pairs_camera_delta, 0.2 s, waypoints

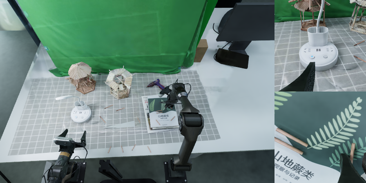R 228 95 1087, -2 52 85, 71 -59 38, 22. L -351 233 892, 8 -65 75, 100 10 -2, 100. Camera 1025, 2 -54 -84

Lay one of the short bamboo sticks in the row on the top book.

R: position x=+0 y=+4 z=+5 rotation rx=-1.0 ry=+0.1 rz=+0.2 grip=-1 | L: position x=+0 y=+0 z=+0
